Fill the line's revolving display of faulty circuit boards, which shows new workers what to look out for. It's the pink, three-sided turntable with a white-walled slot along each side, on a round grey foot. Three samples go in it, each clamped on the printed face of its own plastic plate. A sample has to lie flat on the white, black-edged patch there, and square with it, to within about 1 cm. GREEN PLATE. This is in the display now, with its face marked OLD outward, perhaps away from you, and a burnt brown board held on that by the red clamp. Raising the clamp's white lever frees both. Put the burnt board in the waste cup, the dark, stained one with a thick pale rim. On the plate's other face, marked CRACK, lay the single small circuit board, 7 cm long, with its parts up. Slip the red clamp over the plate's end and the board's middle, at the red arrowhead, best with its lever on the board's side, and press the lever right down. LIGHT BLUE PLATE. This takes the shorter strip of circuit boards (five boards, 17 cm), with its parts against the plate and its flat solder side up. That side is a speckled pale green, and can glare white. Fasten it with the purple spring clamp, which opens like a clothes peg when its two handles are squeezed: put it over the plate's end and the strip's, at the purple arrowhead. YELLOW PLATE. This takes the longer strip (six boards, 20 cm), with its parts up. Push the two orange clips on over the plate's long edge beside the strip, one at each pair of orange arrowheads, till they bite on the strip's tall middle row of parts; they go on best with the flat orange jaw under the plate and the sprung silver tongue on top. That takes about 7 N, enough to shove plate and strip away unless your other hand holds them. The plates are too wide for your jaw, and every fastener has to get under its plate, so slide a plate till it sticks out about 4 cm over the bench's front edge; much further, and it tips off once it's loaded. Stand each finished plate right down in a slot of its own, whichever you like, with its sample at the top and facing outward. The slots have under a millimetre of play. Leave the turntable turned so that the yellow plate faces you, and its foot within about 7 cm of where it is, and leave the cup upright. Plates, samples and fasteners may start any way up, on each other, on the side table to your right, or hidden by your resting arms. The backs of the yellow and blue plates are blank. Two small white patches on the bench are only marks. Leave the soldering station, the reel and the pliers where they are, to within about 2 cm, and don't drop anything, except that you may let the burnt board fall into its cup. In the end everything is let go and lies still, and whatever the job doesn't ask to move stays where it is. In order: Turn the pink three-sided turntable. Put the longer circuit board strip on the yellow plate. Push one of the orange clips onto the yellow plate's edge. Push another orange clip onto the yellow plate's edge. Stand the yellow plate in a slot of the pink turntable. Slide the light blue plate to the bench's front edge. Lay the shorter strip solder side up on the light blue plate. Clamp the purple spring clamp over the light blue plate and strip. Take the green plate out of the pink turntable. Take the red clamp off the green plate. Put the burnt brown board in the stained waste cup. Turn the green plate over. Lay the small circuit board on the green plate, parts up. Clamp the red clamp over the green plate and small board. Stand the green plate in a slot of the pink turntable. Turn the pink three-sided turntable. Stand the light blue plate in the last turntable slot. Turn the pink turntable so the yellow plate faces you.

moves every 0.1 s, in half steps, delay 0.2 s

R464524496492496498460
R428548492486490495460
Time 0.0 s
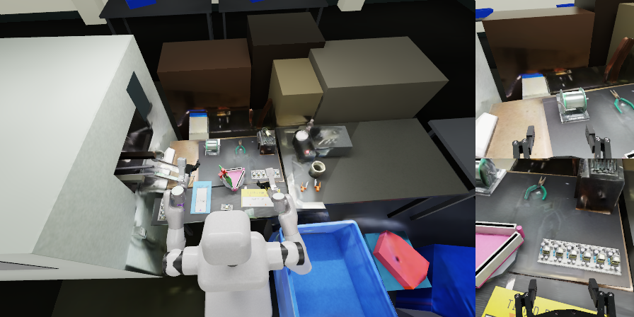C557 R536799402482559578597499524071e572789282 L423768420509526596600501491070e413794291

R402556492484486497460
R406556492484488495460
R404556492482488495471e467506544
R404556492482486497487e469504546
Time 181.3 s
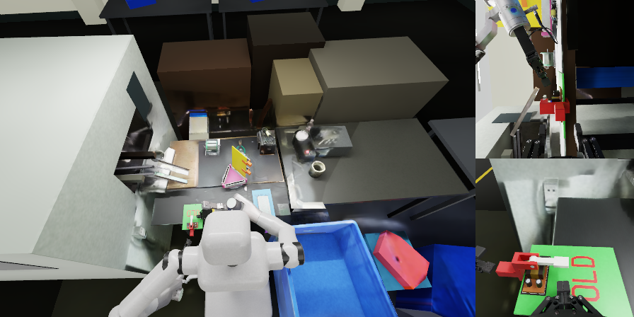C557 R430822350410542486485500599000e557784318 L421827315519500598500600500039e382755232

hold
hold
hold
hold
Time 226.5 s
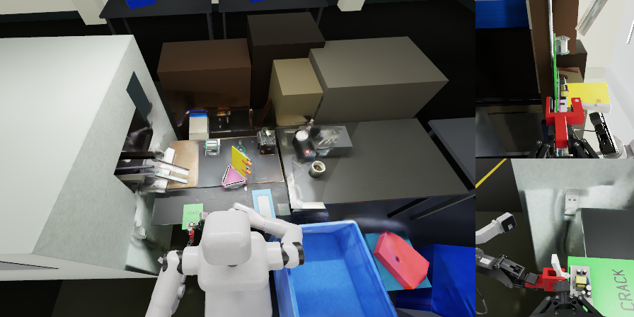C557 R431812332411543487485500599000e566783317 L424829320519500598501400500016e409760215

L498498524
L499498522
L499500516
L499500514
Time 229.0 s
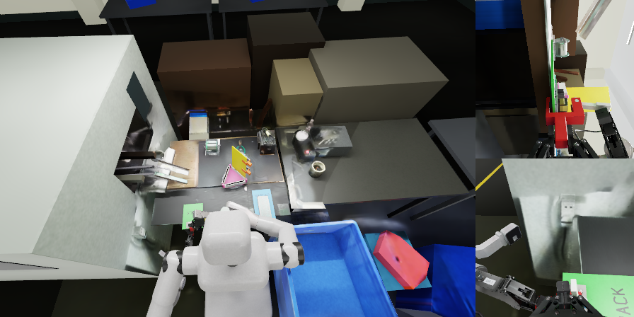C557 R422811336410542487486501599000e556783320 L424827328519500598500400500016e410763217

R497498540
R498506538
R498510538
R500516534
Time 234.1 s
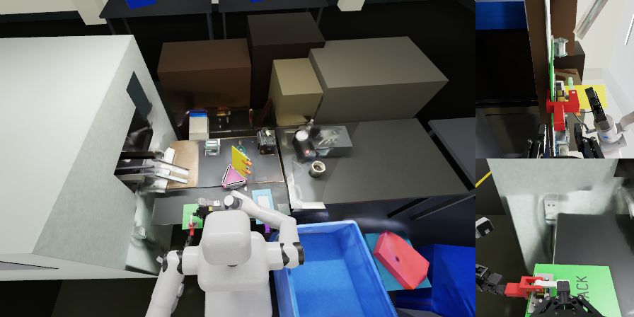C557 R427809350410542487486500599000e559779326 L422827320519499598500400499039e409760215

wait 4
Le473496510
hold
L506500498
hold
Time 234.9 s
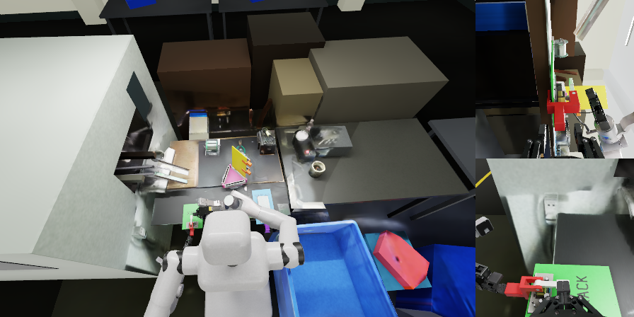C557 R427809350410542487486500599000e559779326 L422828320520500598500400500039e408759216

hold
hold
hold
hold
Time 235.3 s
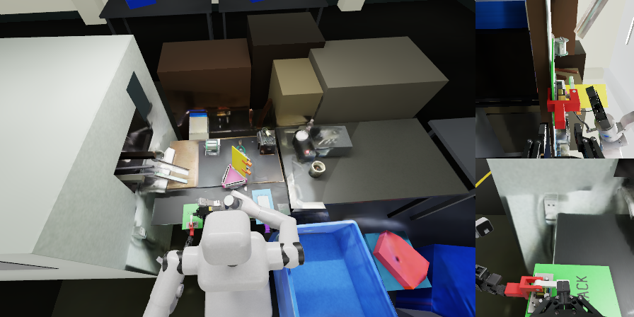C557 R427809350410542487486500599000e559779326 L422827320519499598500400500039e407759216

hold
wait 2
R541494523497518490500 L494500496498500526491
R583488545493534480500 L491500489497498552491
R607484555491540477500 L487498487496498562493
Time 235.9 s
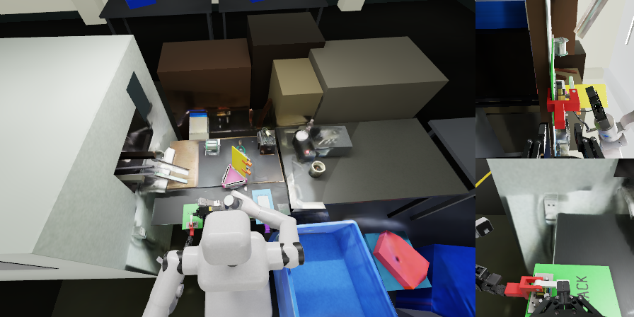C557 R429809351411545491491502600000e562779325 L422827319520501598507400500037e406757215

R609486553491542479500 L487498487496498560500
R607486551493544482500 L485498489496498560500
R607486551493544482500 L485498491496498560500
R605484549493544484500 L484498493498500560500
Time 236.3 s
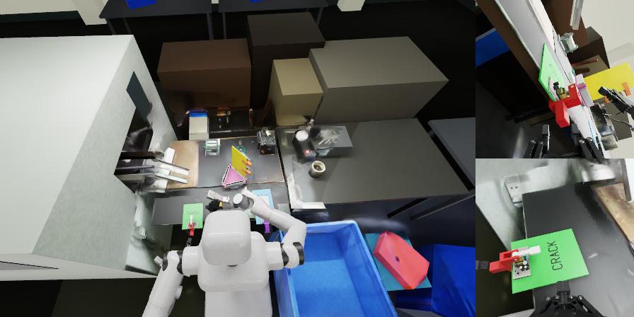C557 R451806363420558514522506597000e573779319 L420827317516512598550414502031e408752212

R605484551493544484500 L486498493498502562500
R595488544493542488500 L484500495498502562500
R586486541497538490500 L484500497500502560500
R572488533497534492500e519496489 L482500499502502560500
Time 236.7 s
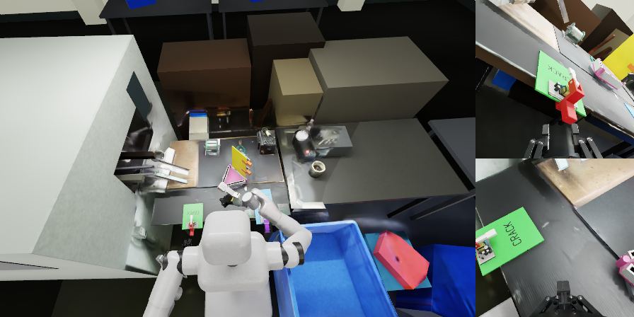C557 R470804373434568532548506587000e577781311 L418828316512519597580440502031e410748210

R568488534499532492500 L482500501502504560500
R578490541501532490500 L482502503504504560500
R580486541501534492500 L480502505504504560500
R574488537501532492500 L478504507504506558500
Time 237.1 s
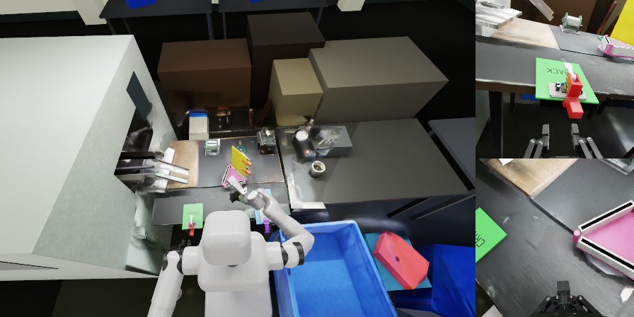C557 R487801381450573547571503570000e580781308 L415828316507522597599487496031e418749208

R564492532501528492500e508496497 L475502508506506559500
R535496518500514496500e516488505 L475502510508508561500
R512496507 L477502513510508559500
L475502516512510557500e517536515
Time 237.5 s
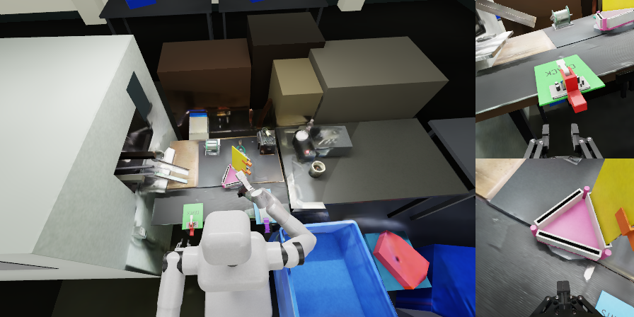C557 R499799387463575555583500556000e582780308 L413829317506521598594531488031e427754208

Re523478515 L477504517512512557500e499534516
Re531470520 L481504519513518555500
R506498504 L481502519515518553500
L477500521517518549500e469534520
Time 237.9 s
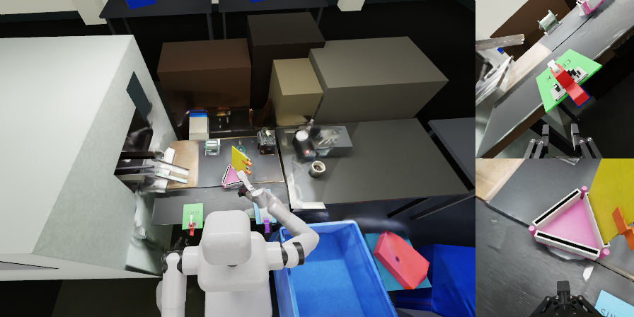C557 R499799387462575555583500556000e585777310 L410830320510515598572567482031e430760211

Re527468520 L477500521517520545500e443524518
Re535460524 L487502519515528543500
R508500504 L485502519517528541500
L481498521521532541500
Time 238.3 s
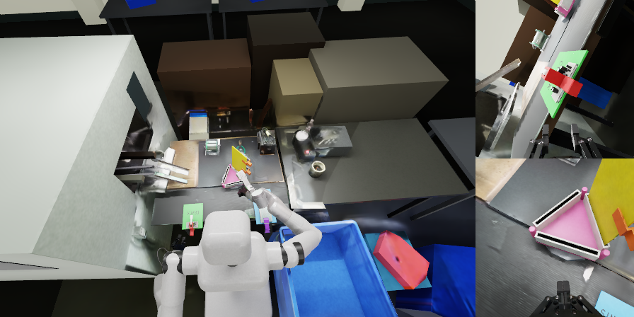C557 R499799387462574555582500557000e588774312 L408830323522509597542589482031e423767216

R500504498e523468517 L479498523525536542500e401518546
R500504498e527460522 L481498521522532533500e405510544
R506500504 L491502515517528523500
L493500512515524519500
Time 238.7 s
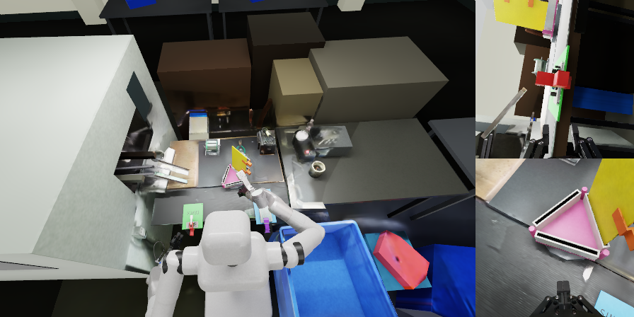C557 R499799387462575555582500557000e590770314 L405829326543503590512599491031e409771223

R500504498 L491500511515524519500
Re515476511 L491500509509514513500
Re513478511 L496500508504504504500
hold
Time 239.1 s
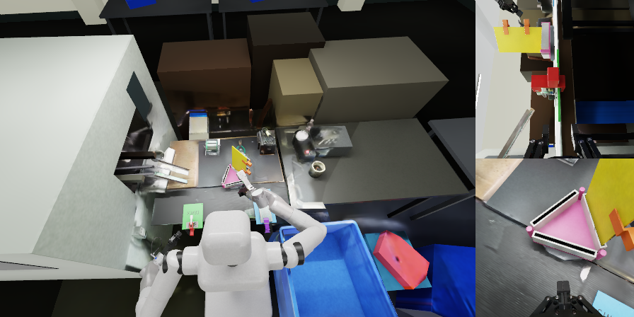C557 R499800387462575555583500556000e592768316 L403829328556501583500600499031e399772230

hold
hold
hold
hold
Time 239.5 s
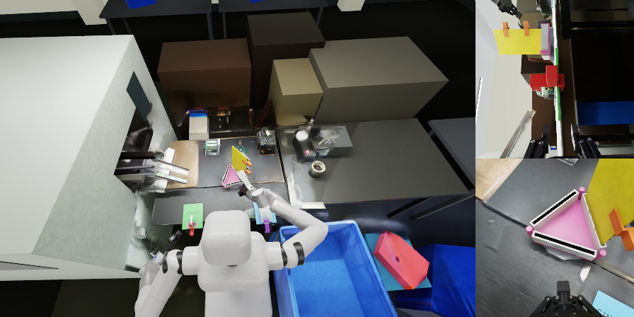C557 R499799388463574555583500556000e593766317 L403829328556500583500600500031e398772231

hold
hold
hold
L511500515
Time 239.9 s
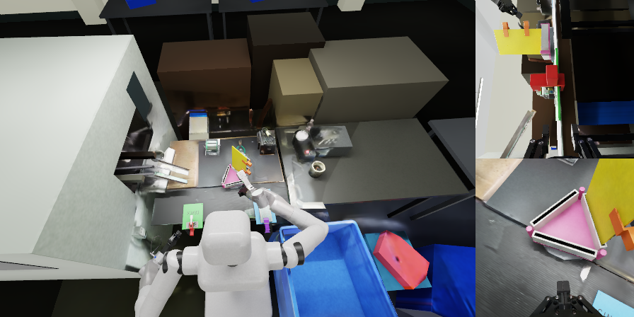C557 R499799388463575555583500556000e593765317 L403829328556500583500600500031e398772231

L520500529
L522496533
L513496519
L511498515
L511500517e494500504
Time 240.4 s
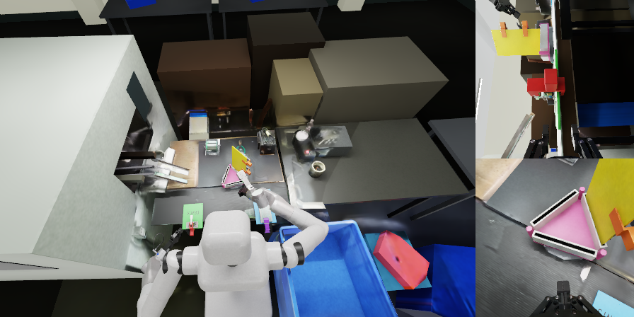C557 R499799388463575555583500556000e593765317 L407829333556500583499600500031e399774232

L513498517e494500506
L511500513
L509498513
L509498515
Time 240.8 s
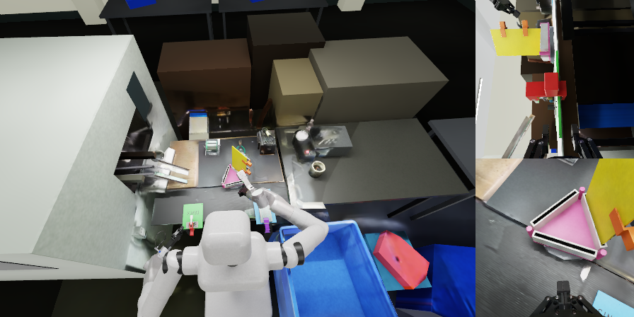C557 R499799388463575555583500556000e593765317 L409830336556500583500600500031e399774233

L509498515
L507498510
L504498504500500498470
L502500500500500498470
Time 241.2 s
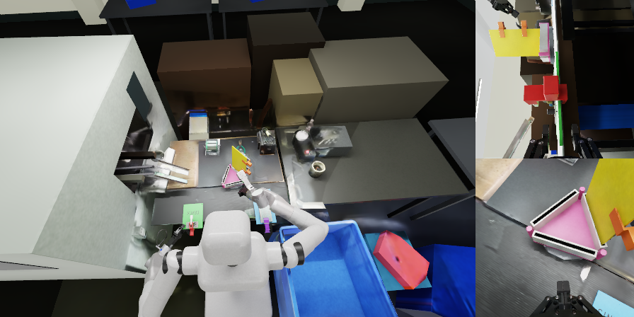C557 R499799388463575555583500556000e593765317 L410829338556500583499600500031e399775233

L500500500500500498481
hold
hold
hold
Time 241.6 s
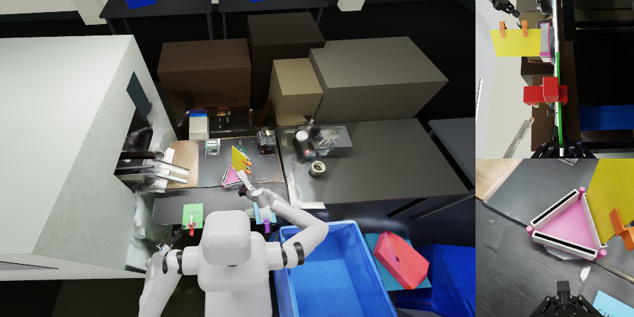C557 R499799388463575555583500556000e594765316 L410829338556500583500600500004e400775233

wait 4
R526504496506508502500 L500464500
R553510491512516503500 L500430500
R543514489506512500500 L512426507493502488497
R517510491 L523442513484504473497
L527448520482506469497e480478493
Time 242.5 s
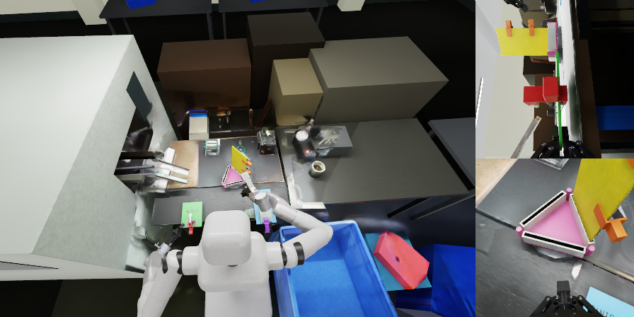C557 R505801387466571561586498550000e597764312 L411820339556500583505600497004e399772230

L527450522482504469497e464468498
L531458520480506473497
L531462520480506475497
L526458528479504477497
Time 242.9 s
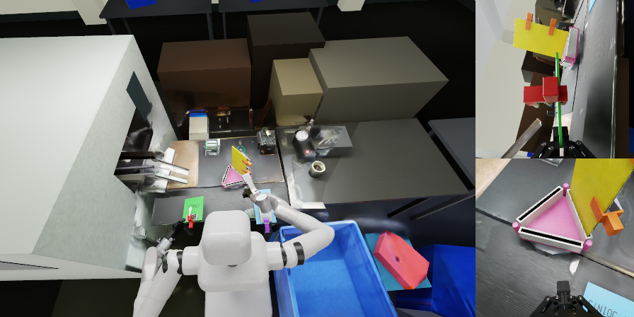C557 R506801387466571561587498550000e598764311 L416810344557498582528595483004e395767229

L528458532477504477497e437450518
L532454536476504474497e432444526
L536456538471504476497
L537450548469500476497
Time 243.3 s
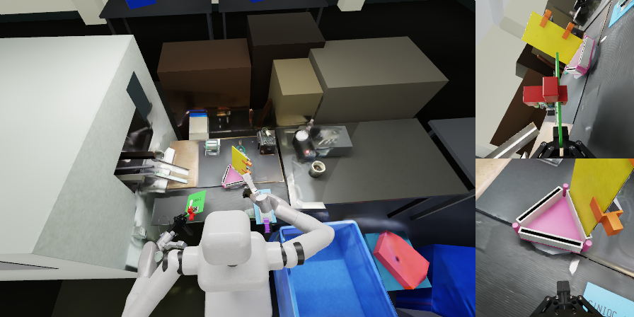C557 R506801387466571561587498550000e598764311 L419800352557500582546583469004e386759232

L536446558466498474497
L540442567463494476497
L544442573463492480497
L546444573465490482497
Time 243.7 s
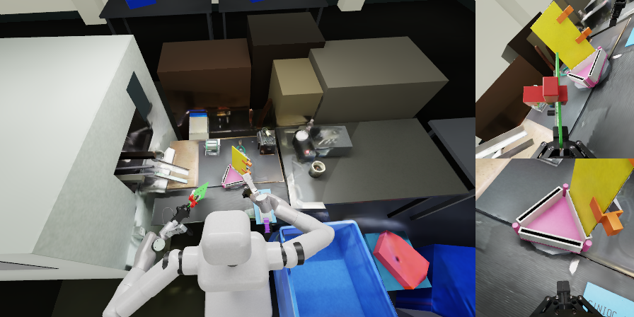C557 R506801387466571561587498550000e598764311 L425791365553511584562562453004e375751240

L542446573469490484497
L538452565473490488497
L536456558476490493497
L535462552480490495497e477492587
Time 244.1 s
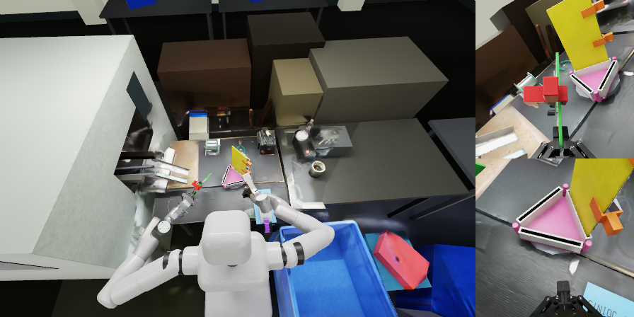C557 R506801387466571561587498550000e598764311 L431783379547526584575539446004e367748253

L533466550482490497497e487506585
L533466550482488497497
L533462550482488497497
L537460548484490495497
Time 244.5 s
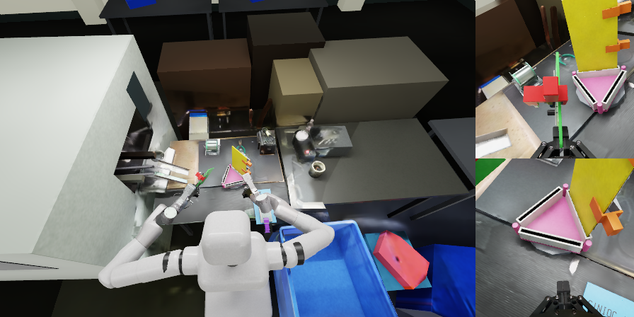C557 R506801387466571561587498550000e598764311 L436780388539541582581527448004e366751270

L537462548486488495497
L539468545486488495497
L542472541484488495497
L540476537484490495497e560538596
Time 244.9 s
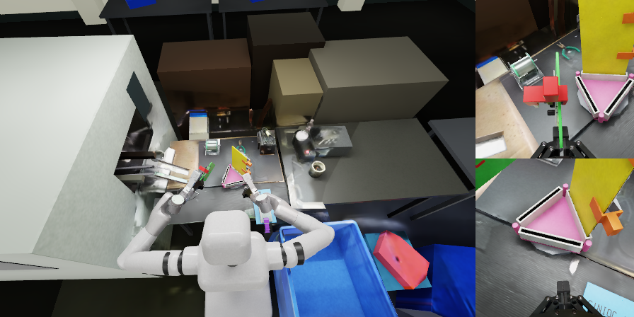C557 R506801387466571561587498550000e598764311 L441777395533551580586519452004e372764285

L542478533486490495497e547510587
L536484530486490499497
L540486529486490499497
L542488529484488499497
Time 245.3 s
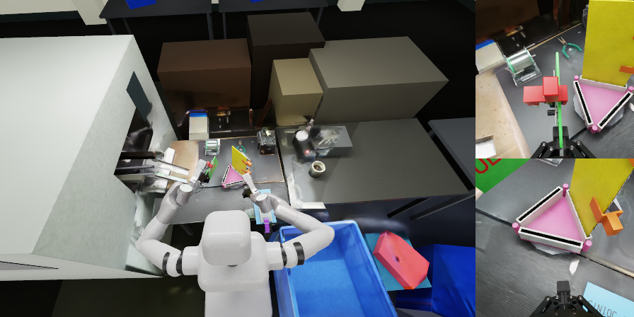C557 R506801387466571561587498550000e598764311 L450774402527561574591510459004e384770305

L544488527484488499497e533462580
L553490523482490499497e527444580
L549492523482488503497
L557494520482488503497
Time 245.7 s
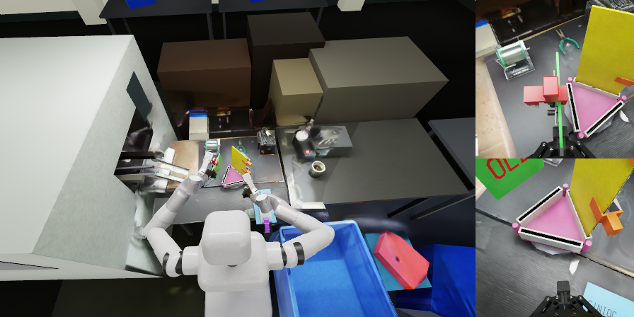C557 R506801387466571561587498550000e598764311 L458774406522571567594503466004e391763320

L561496518480488501497e513382573
L529502516492492503497
L505508512
L500522502e486480497
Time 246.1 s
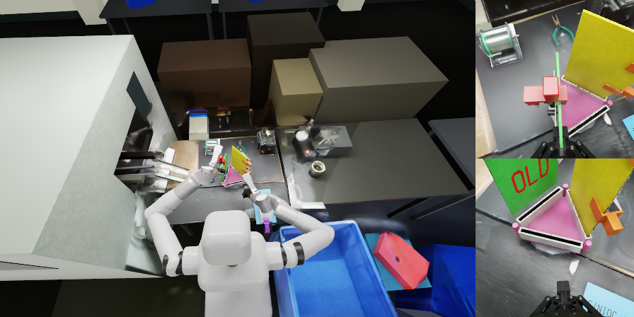C557 R506801387466571561587498550000e598764311 L468774409517579559596499473004e393749332

L500526500e482474497
L492512503
L496502502
hold
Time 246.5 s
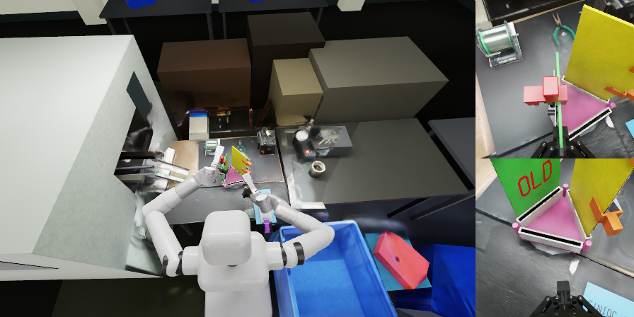C557 R506801387466571561587498550000e598764311 L468779409516579559596500473004e392745332

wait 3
L498504502
L500512502500502498497
L500514500
L498514498e486478497
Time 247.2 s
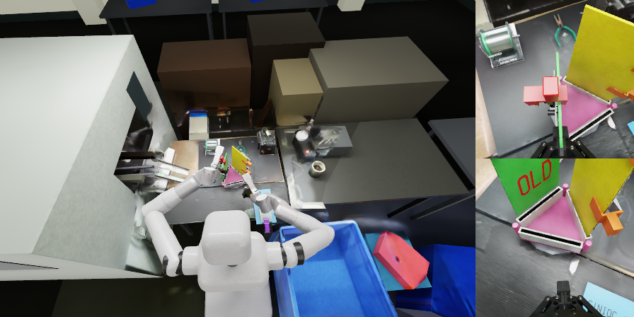C557 R506801387466571561587498550000e598764311 L469779410517578560596499473004e392744332

L498512500e486472499
L494510500
L498510500
L500512498
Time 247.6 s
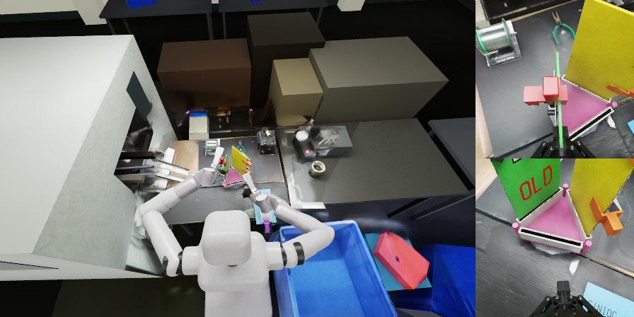C557 R506801387466571561587498550000e598764311 L468781410518579559596499473004e390742332

L500514498e492488498
L500516498e492484498
L498516500
L498514502
